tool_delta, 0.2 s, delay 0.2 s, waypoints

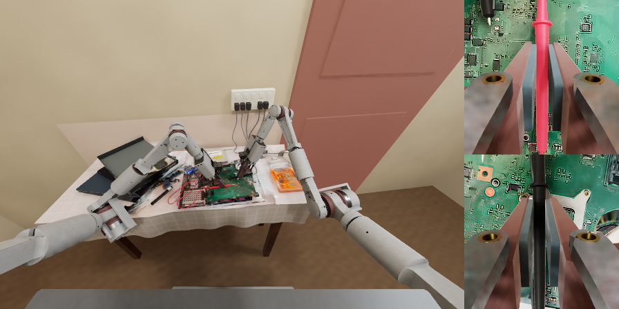R 37 537 504, -37 92 -12, -29 1 96, 7. L -46 538 446, 39 92 8, 17 1 -99, 7. Base. Head 0 39. Camera 579, 0 64 77, 100 0 0

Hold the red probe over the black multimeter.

R500500499499499500523 L500500500500500500523 B500500500
